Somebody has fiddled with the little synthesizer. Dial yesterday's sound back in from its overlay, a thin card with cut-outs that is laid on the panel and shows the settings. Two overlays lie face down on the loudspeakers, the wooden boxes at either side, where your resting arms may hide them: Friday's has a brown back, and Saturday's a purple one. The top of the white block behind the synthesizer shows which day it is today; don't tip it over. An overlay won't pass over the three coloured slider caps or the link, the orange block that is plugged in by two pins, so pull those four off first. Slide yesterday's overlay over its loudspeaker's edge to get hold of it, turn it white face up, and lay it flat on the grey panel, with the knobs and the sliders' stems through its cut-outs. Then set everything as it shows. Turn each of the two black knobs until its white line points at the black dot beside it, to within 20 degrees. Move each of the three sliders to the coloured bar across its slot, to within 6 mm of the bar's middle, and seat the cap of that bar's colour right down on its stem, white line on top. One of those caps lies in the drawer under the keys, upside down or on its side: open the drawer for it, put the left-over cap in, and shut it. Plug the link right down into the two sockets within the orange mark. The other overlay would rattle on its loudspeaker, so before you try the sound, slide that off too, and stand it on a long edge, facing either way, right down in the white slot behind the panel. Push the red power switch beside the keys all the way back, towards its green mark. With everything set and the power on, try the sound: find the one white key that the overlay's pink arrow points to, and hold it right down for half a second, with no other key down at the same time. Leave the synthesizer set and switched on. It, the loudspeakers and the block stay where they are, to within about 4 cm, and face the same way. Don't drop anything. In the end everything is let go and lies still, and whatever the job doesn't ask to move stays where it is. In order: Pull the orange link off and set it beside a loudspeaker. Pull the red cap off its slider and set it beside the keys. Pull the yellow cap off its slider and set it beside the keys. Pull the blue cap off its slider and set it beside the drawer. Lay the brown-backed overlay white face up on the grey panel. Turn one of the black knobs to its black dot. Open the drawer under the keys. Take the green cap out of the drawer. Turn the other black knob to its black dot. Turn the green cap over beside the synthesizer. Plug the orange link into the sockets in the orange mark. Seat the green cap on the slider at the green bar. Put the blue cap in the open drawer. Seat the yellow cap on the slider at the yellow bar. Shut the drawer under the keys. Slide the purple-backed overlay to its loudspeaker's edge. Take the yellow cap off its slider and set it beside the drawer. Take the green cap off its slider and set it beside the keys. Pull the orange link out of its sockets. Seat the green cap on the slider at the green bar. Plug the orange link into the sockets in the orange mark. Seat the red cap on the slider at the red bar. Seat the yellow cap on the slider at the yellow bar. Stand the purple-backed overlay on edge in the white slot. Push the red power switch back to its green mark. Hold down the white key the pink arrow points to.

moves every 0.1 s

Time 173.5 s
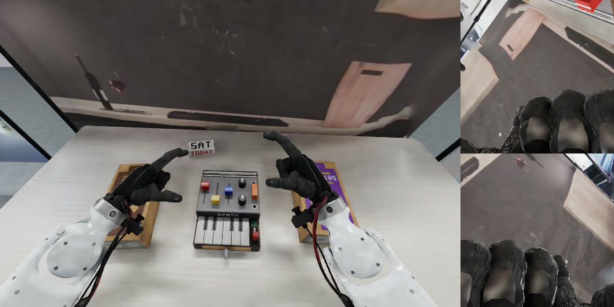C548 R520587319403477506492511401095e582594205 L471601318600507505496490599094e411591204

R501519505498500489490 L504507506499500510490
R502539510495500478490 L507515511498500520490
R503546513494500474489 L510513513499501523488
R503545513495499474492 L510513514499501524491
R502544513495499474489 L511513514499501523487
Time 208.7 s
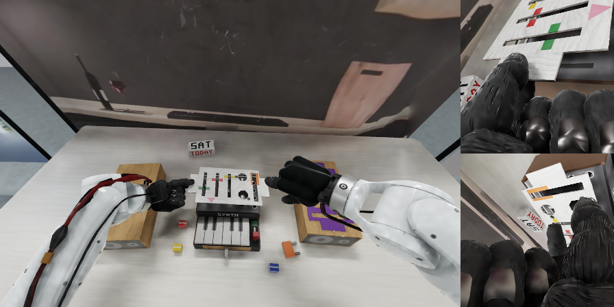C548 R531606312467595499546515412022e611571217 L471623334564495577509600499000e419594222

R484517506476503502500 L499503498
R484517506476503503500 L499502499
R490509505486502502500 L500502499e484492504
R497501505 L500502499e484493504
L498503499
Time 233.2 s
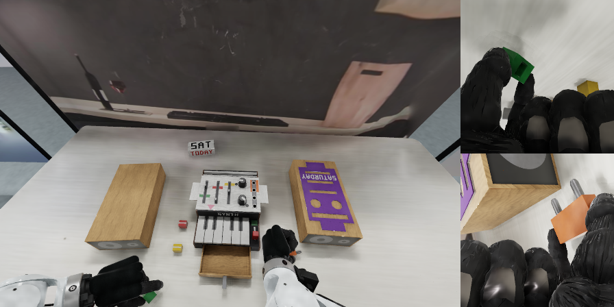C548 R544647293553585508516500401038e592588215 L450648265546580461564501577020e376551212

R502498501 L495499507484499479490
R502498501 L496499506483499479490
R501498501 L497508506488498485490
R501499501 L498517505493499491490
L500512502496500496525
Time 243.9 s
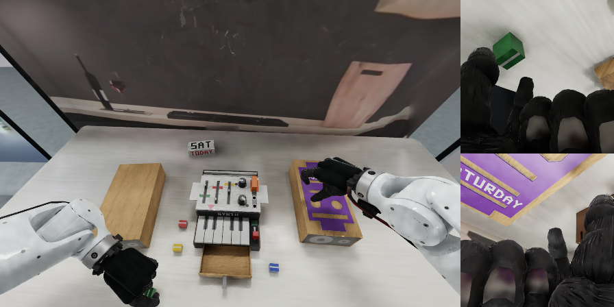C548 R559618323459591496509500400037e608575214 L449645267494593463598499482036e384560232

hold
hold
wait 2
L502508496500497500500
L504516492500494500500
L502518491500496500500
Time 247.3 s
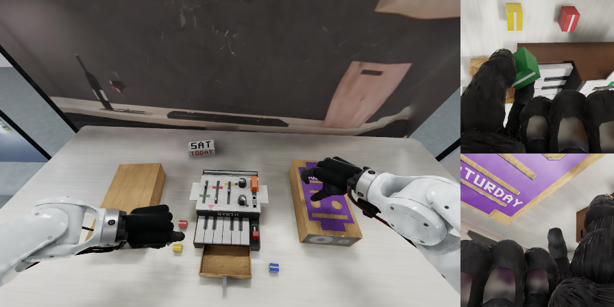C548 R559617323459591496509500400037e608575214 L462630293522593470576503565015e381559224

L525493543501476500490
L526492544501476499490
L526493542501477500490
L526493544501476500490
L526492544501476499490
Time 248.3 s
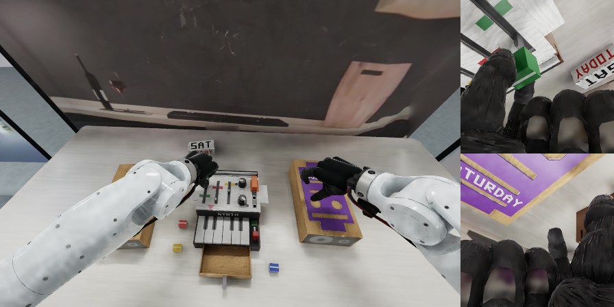C548 R559617323459591496509500400037e608575214 L483624334534594496505502600015e410581244

Le503503497
L501502499e502504497
L501502498
L500502498
L500502499
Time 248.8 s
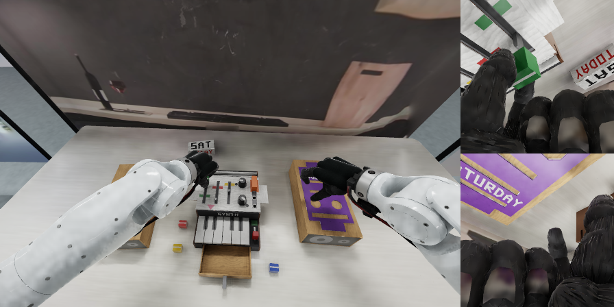C548 R559617323459591496509500400037e608575214 L483624334534594496506503600015e411581243

hold
hold
hold
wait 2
L499504500
L499507500499500500490
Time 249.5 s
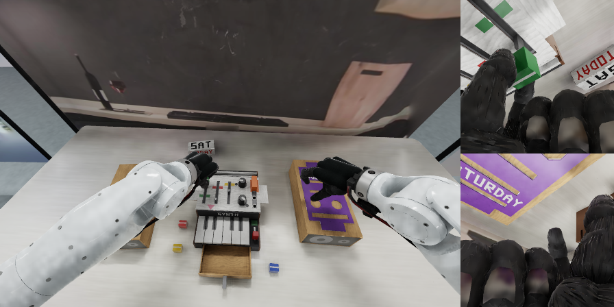C548 R559617323459591496509500400037e608575214 L483626334534594495505503600015e411582243

L499507500
L500504500
L500503500
L501504499
L501505499
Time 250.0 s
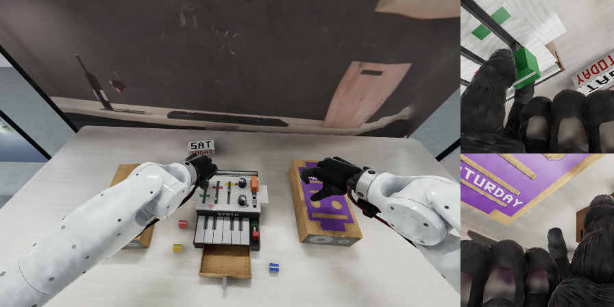C548 R559617323459591496509500400037e608575214 L482628335534594495505503600015e411582243

L501506499
L500508499
L501506499
L500503499
hold
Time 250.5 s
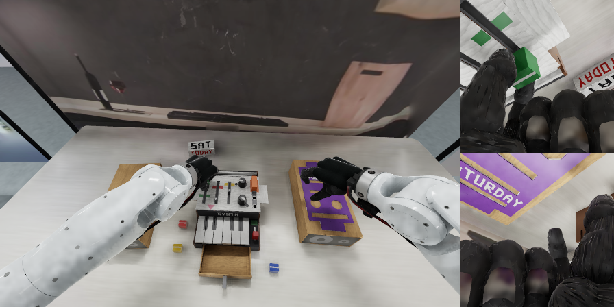C548 R559617323459591496509500400037e608575214 L482630335534594495505503600015e411583242

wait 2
L500501492
L500501486
L499501482
L499501481
L499505487
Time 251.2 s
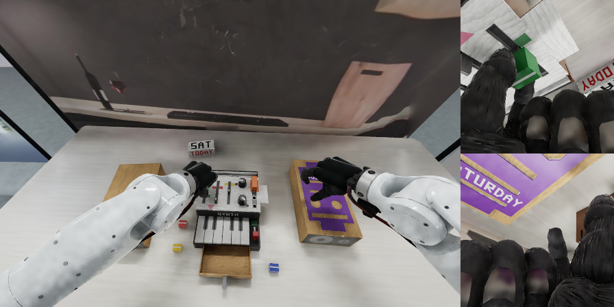C548 R559617323459591496509500400037e608575214 L482630328534594495506503600015e409583239

L499510492
L499507496
L499504497
L499502498
L499502498
L499502499
L499502499
L499502499
L499502499
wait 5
R489511483500502500500 L500501499499500500525
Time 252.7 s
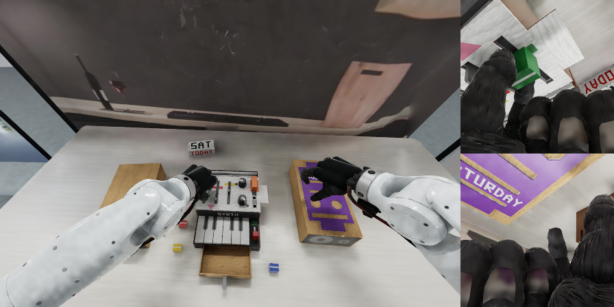C548 R558618322459591497508500400037e608575212 L482631327534594495506503600016e408583238

R477522467500504499500 L500501499499500500525
R469530456499503499500 L500501499499500500515
R468530455499503500500 L501499501500501500505
R468530455499504500500 L501486501
R467530455498504500500 L501473501
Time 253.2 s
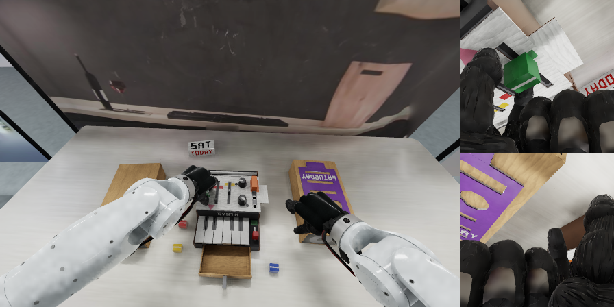C548 R547630305462592501501502400037e605578200 L482631326534594493506506600031e408583238

R467529455498503500500 L495470492
R468529455499503500500 L488473483503499498500
R468529455499504500500 L481493469503499498500
R468529454498504500500 L478507462503500498500
R479518471 L476515458
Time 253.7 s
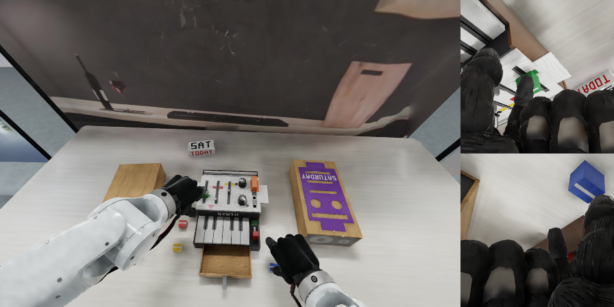C548 R531644283463593503493501400037e596581188 L474627312536593495505503600031e397578227

R492508488 L476515458501499499500
L478520462
L480525464501499499500
L484535473502499499500
L489542480
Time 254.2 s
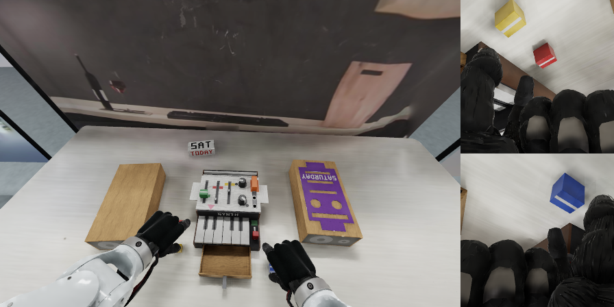C548 R530645282463593503493500400037e595581186 L464641295537593498504500600031e388572212

L494527489
L500507497
L503495504
L503495504
L502495504
L502495504
L502496504
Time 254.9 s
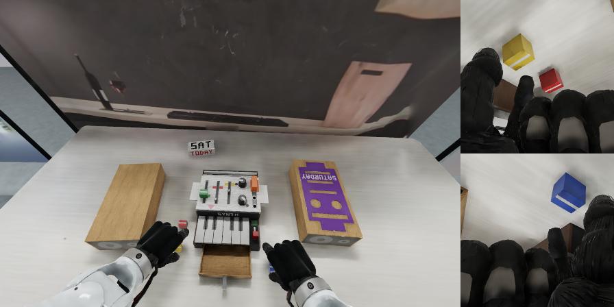C548 R530645282463593503493500400037e595581186 L463646292537593498504501600032e388573210

L501497503
L501498502
L500499502
hold
hold
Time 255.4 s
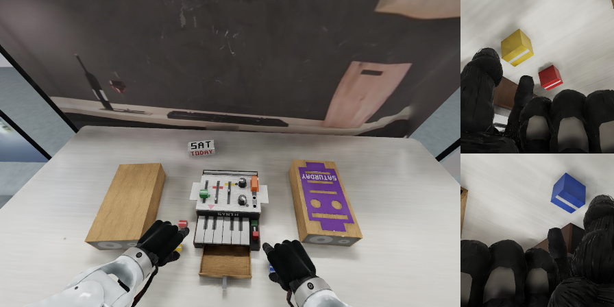C548 R530645282463593503493500400037e595581186 L463645293537593498504500600032e389573210

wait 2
R500508500 L500508503500499499500
R500516500 L499516506
R499518500 L499519503
R498515500 L500517499
R498508500500500500464 L501510498499500500466
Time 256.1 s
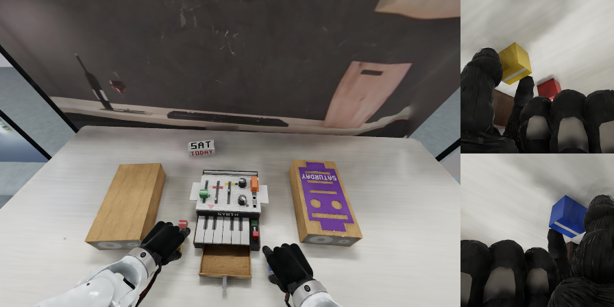C548 R531652282464593503493500400026e594583187 L463652295538592499502500600023e391576210

R498502500500500500464 L501504498499500500466
R498499501500500501490 L501502499500500500490
R498499501500500501490 L500502498500500500490
R499499501500500500490 L500501498499500501490
R499490501 L500492498
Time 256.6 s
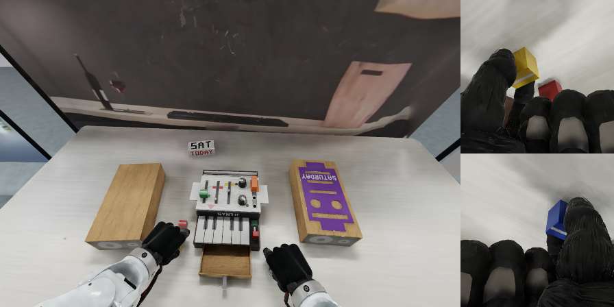C548 R530652282463593503492500400014e593583187 L463652294538593499502501600015e391576211

R499482500 L500483499
R500486500 L500486501
R501496500 L499494502
L499499501
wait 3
R498490499500489500490
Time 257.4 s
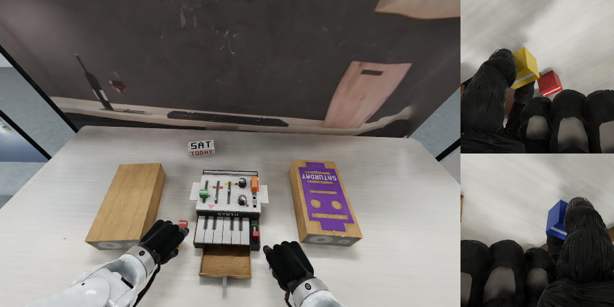C548 R530648281463593501496499400014e595582188 L463648294538593498502501600015e390574211

R494481500499479500490
R492478504501475499490
R488481505501475499490
R483487504501475499490
R480490504501475499490
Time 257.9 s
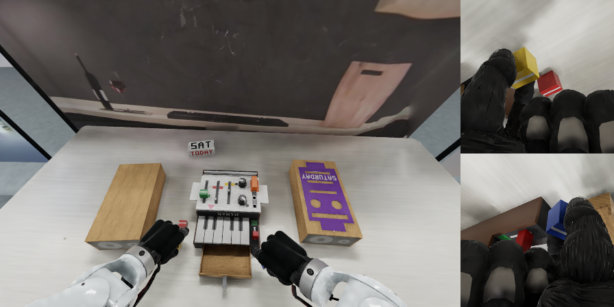C548 R523640281467593484540498408014e604578199 L463648294538593499502501600015e390574211

R477495504500476499490
R475497505500476499490
R472498505500475500490
R471498505500475500490
R470498505500476500490
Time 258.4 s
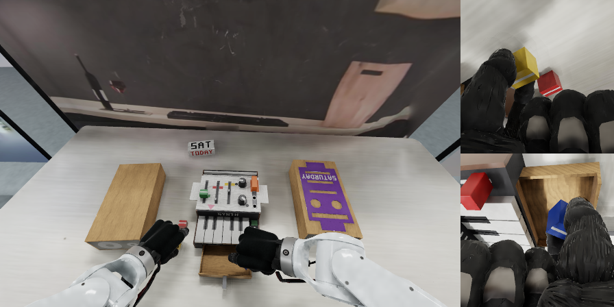C548 R511640281479593471573496432014e601582213 L463648294538593499502501600015e390574211

R469497505500476501490
R471498505499475501490 L504477504
R473499505500475500490 L508454508
R477501505500476500490 L514441515
R480503504500476500490e484489551 L516443516501500499490
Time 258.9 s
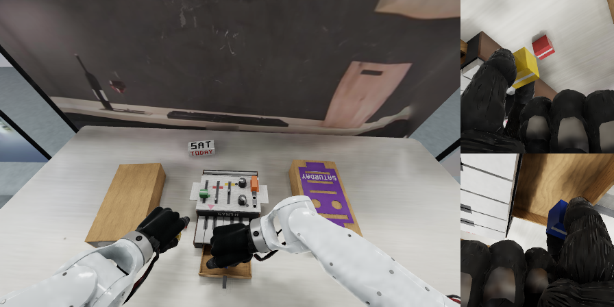C548 R498640281493593463596495472014e590586232 L465634296537593497502502600015e388572213

R488513504500479499490e488484548 L527457526
R497522505500481498490 L537469535501500498490
R500525502499490499490 L545484539
R499523501 L546493541500500499490
R500514499500500499519e501490513 L547498540
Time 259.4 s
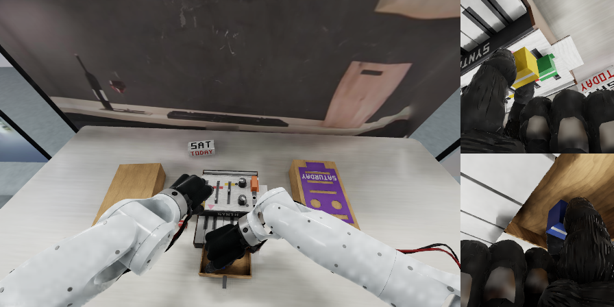C548 R494650282503592462600495495014e584581248 L484622315538592497500503600015e404582231

R499504499500500500519e504486515 L547498540500500499490
R503501502501499499511 L545505538499500499490
L543511536499499499490
L526508521e531505514
Re502494506 L510502506
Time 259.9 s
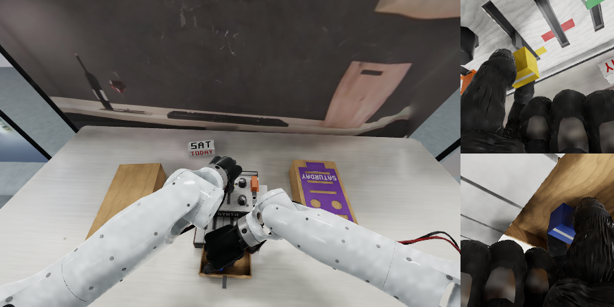C548 R495651282503593463600495495025e585578251 L501624330539592497499504600015e423586245

Re502494506
L501502499
L501502498
L501501499
hold
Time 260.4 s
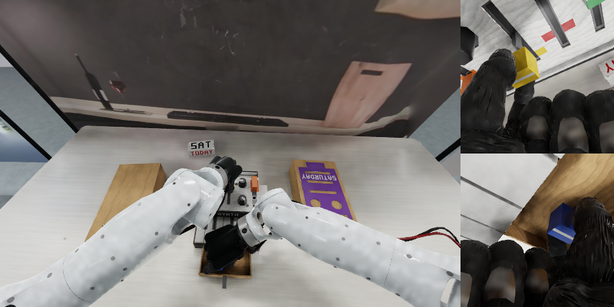C548 R495650282503593463600495496025e586577252 L501624330539592497499504600015e424587245

hold
hold
hold
hold
L499504498499501501490
L499508497
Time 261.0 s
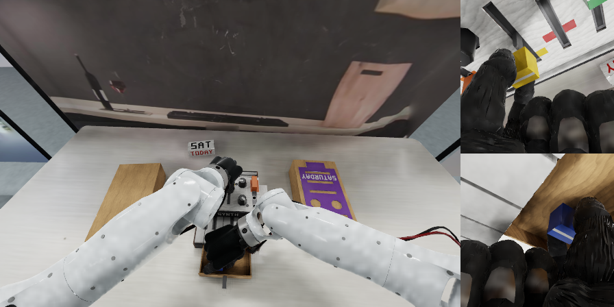C548 R495651282503593463600495495025e586577252 L501625330539592496500504600015e424587245

L499508497498500501490
L499506498
L500504499
L501504500
L501504499
